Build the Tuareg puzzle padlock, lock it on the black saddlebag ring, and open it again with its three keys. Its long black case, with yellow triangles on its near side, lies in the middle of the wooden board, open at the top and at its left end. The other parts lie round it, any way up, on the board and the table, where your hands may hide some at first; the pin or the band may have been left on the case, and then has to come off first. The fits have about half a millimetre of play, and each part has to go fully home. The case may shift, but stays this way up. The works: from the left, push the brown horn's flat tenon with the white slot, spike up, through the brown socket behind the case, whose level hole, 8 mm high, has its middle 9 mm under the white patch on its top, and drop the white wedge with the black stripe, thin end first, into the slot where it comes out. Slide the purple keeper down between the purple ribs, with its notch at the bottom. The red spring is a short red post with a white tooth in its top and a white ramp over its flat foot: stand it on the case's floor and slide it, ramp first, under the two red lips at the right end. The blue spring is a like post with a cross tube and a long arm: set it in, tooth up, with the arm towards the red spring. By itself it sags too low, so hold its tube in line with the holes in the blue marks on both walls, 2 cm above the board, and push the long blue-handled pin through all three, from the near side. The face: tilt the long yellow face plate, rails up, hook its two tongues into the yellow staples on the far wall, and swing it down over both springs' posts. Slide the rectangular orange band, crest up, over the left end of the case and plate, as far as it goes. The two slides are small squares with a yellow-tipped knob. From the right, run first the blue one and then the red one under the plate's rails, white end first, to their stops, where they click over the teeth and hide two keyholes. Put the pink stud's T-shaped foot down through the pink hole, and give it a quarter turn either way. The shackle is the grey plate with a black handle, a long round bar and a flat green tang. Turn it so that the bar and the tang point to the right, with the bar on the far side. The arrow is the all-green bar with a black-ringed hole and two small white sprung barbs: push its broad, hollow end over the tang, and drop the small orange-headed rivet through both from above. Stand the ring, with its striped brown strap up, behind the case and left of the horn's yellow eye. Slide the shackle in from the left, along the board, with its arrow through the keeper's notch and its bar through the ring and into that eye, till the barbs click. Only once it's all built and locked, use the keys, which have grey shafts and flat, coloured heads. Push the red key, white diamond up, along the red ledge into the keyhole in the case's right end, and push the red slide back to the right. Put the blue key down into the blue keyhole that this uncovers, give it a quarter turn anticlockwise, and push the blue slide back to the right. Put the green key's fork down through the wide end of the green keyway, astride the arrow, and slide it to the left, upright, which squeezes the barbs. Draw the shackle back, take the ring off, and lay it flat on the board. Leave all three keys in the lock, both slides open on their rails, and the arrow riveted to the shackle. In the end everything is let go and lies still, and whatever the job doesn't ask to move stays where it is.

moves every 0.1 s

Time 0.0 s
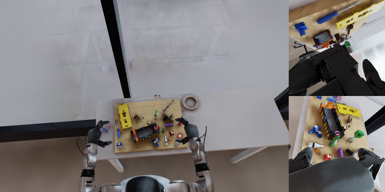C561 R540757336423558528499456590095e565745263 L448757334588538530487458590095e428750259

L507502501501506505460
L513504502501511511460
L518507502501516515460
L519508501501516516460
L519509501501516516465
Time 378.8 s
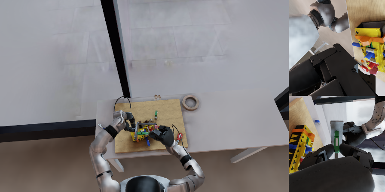C561 R504748328408517536486402511010e557749275 L480752334553554435522565572015e447713301

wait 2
R496500501
R494501501
R494501501
R497501501
hold
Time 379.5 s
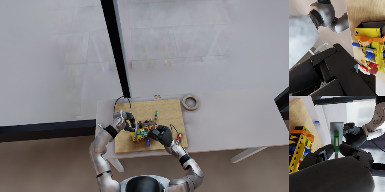C561 R502748328408517536486402511010e556749276 L480753334553554435522565573015e447713301

hold
hold
R499501501
R498501501
hold
hold
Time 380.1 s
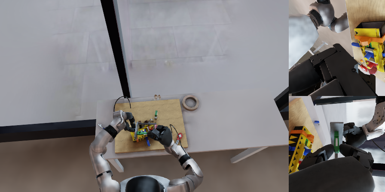C561 R502748328408517536486402511010e555749276 L480753334554555436522565573015e447713301

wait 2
R500501500500500500522
R500501500500500500522
R501500500500500500514
R503500502500501500511
R503500502500501500508
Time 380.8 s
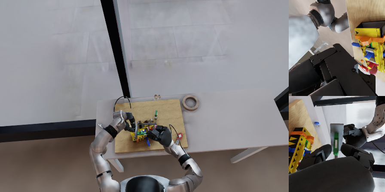C561 R501748328408517535486402510020e555749276 L480753334553554435522565573015e447713301

R503500502500501500507
R503500502500502500506
R503500501500501500505
R502500501500501500505
R501500500500501501505
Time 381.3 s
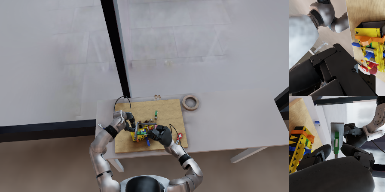C561 R502749328408518535485402510022e555749276 L480753334553554435522565573015e447713301

R501500501500501501505
R501500501500501500505
R507499497500500500505
R511498495500500500505
R512497493
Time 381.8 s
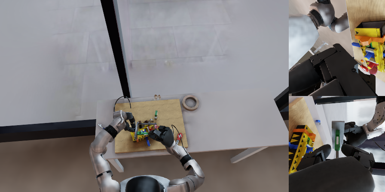C561 R504749327409518536485402511022e557749275 L480753334553554435522565573015e447713301

R507497495
R506497496
R506497496
R508498496
R507498496
